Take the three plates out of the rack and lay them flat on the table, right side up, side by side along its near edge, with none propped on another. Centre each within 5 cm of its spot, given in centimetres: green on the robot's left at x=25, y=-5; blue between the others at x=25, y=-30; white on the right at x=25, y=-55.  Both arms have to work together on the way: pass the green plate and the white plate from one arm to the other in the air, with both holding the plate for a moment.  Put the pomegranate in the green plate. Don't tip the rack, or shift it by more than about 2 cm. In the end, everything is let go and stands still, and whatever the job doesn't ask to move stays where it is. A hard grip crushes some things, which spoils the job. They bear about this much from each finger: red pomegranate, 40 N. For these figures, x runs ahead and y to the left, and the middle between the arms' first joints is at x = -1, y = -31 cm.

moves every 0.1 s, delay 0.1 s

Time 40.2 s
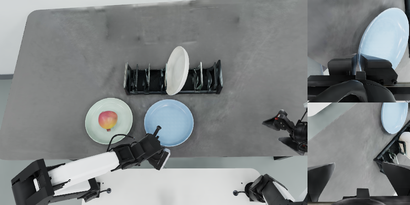C569 R582686291452582530433443548087 L489724294531585542551448568005

L502499500499501499535
L502498500499501499535
L501494500500500499525
L500491499500500500506
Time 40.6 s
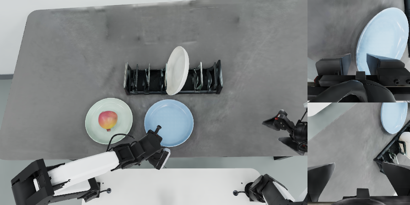C569 R582686291452582530433443548087 L489723294532585542551447568036

L498483497499499500500
L495476495498499499500
L496472500495494495500
L498471504492490491500
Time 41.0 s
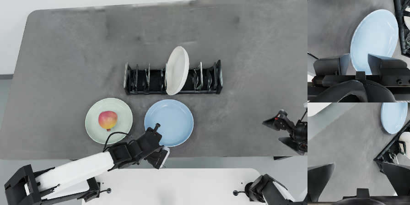C569 R582686291452582530433443548087 L489715294534584543549446568038

L504473515488484485500
L509477522484480480500
L513479527482478477500
L515479529482477475500
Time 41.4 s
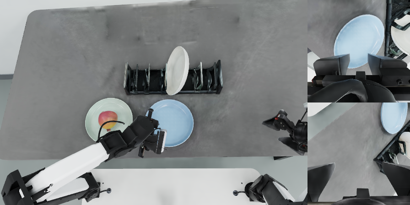C569 R582686291452582530433443548087 L491705302542582539521450584038

L517478530483476473500
L517477531483476473500
L517476532482476473500
L517476532482476473500
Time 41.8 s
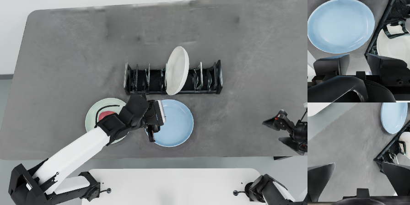C569 R582686291452582530433443548087 L497697314556574537480468593038

L517477532483476473500
L518478533483476474500
L520486532486480478500
L522493530488483482500
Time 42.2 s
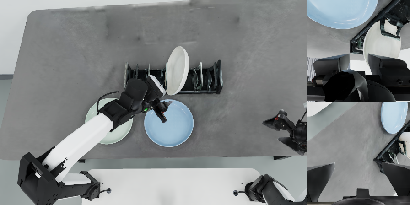C569 R582686291452582530433443548087 L504690327566563541447499585038

L524504525492489488500
L525510521496494493500
L520513516498497497500
L517511513
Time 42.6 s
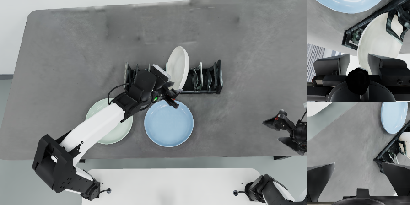C569 R582686291452582530433443548087 L512692336568559544437515576038

L511506509
L507504506
L503501503
L501501502
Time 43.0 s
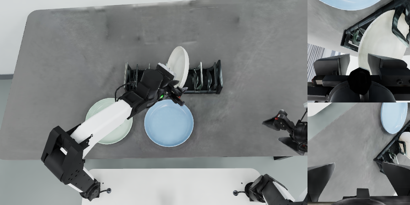C569 R582686291452582530433443548087 L516695339568558544437516576038

hold
hold
L500500501500499500462
L500500501500499500461
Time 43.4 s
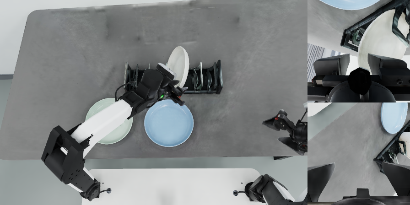C569 R582686291452582530433443548087 L516695339568558544437516576031

L501500501500500500476
hold
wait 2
L501498501
L502495501
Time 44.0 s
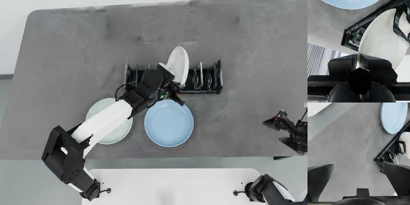C569 R582686291452582530433443548087 L516695339569558544437516576005

L506483500
L510472500
L515457500
L517450500
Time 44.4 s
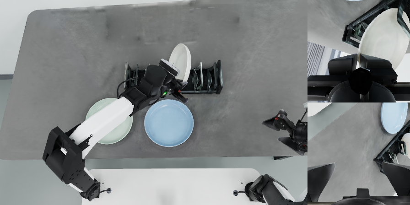C569 R582686291452582530433443548087 L519688339568559544437516576005

L514456491502502503496
L509467483503505507496
L498485469507511514496
L490495459511516518496
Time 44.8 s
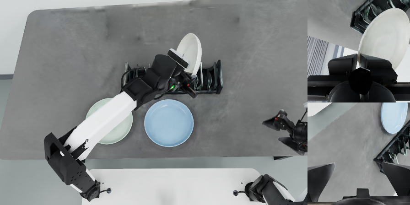C569 R582686291452582530433443548087 L525672335568560543440511579005

L482507450515521522496
L477516447517524525496
R493499502500498500500 L473521451518525527496
R487498504500496500500 L473521456518526527496
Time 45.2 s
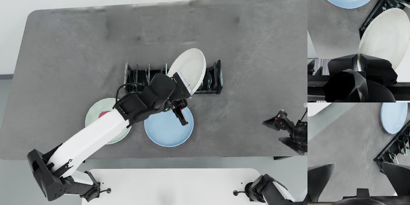C569 R582686291452582530433443548087 L518675316561571537464483592005

R473497509501492499500 L472522462518526526496
R463495513501489499500 L472522466518526526496
R453494517500486499500 L472521470518526526496
R447493520500484498500 L472519473518525526496
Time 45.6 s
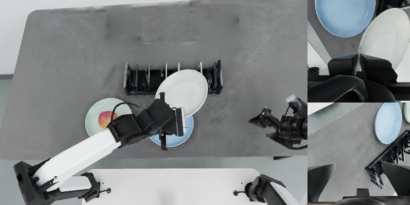C569 R569684294448582522427443537087 L507683301547581535505457590005

R444493522501483498500 L475516478516523524496
R444493523501484497500 L478512482514520521496
R448497521501486497500 L484507487510515515496
R453501518502488498500 L488504492507510510496
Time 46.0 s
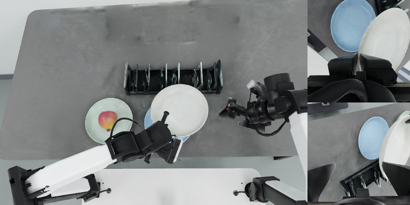C569 R547682301445583508419445518087 L499689292535585539543448574005

R464506514502492498500 L494501497504505505496
R472509512502495499500 L496500499502502503496
R484509508 L498499500
R492508506
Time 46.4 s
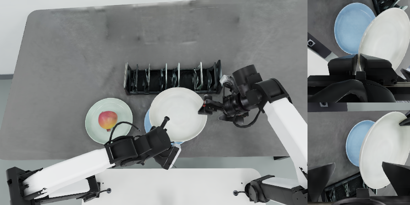C569 R532685305445584501417445509087 L497690291531586541551448569005

R498505504
R500503504
R500502504
R500502503
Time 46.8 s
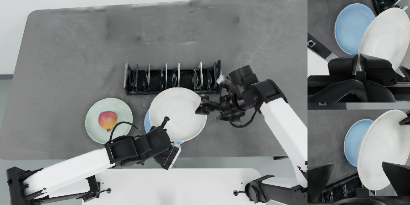C569 R532686306445583502417445509087 L497690291531586541551448569005

R500502503
R500502503
R501501503
R501501503
R501501503
R501502503
R501502503
R500501502
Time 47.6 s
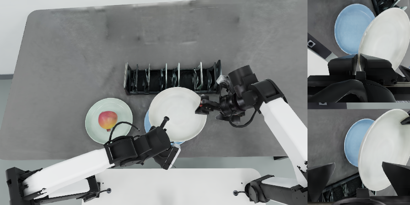C569 R532686306445584502417445509087 L497689291531585541551448569005

R500501502
R500501502
R500501502
R500501502
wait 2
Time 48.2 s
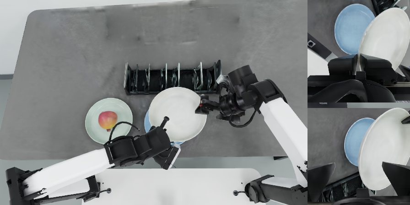C569 R532686306446584502416446508087 L497689291531585541551448568005

hold
R498503500500500499460
R495505500500500498460
R494507500499500498460
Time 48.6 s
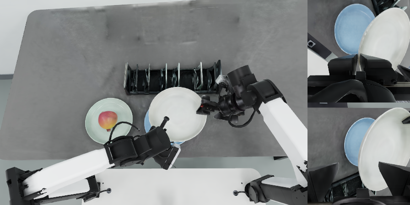C569 R531687306446584502416446508064 L497689291531585541551448568005

R494507500499500498460
R496504500500500499460
R499502500500500500475
R499499500500500501495
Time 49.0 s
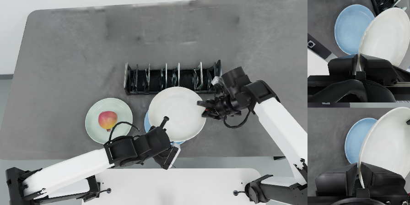C569 R530689306449586502414449509005 L496689291531585542551448568005

R498499500
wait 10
L500499500500500499540
L500498499500500499540
L494492495500500501538
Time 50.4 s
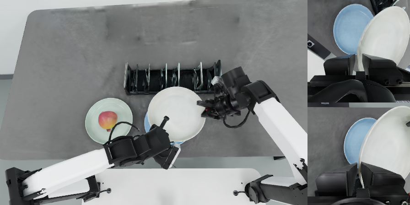C569 R529689306447585501415447508005 L497688291533584543550446568035

R502500500 L488487492499500502518
R509503500500502499496 L473480492499500502506
R515505499 L461477492499499503500
R529509499500505500496 L453480495499500504500
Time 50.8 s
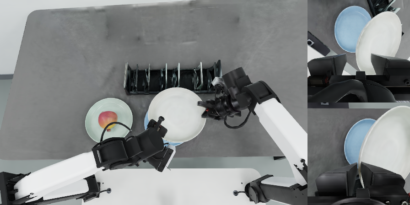C569 R532690306448585502415448509005 L490679289535583543549445568052

R540512498500506500496 L450485498499500504500
R551515497501507500496 L459491499498501504500
R557517495501507500496 L471496498498501504500
R560519494501507500496 L484501498498501503500
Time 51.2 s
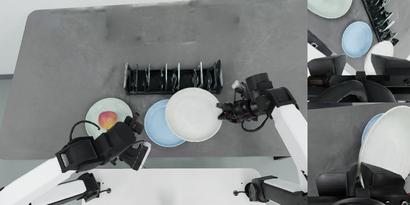C569 R550696305448585508417447518005 L476673290533584543549446568052

R559519494500506501496 L492503497499501503500
R554521494500505501496 L496503497
R549524494501504501496 L496503498
R539530495 L495503498
